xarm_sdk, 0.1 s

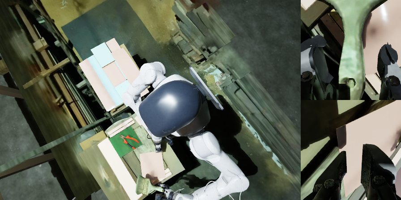R 238 224 53, 28 66 -70, 33 62 71, 17. L 380 420 186, 53 -41 -74, -64 -77 -3, 55. Camera 175 -4 1297, -9 -14 -99, -84 55 0
right.set_servo_cartesian([238.4, 223.9, 52.8, 134.3, -2.5, 154.5])
right.set_gripper_position(117)
left.set_servo_cartesian([379.7, 419.6, 186.2, -177.3, -42.0, -41.5])
left.set_gripper_position(390)

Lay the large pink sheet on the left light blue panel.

right.set_servo_cartesian([230.6, 228.2, 56.8, 133.9, -0.6, 157.5])
right.set_gripper_position(119)
left.set_servo_cartesian([379.6, 419.6, 186.1, -177.2, -42.1, -41.5])
left.set_gripper_position(99)
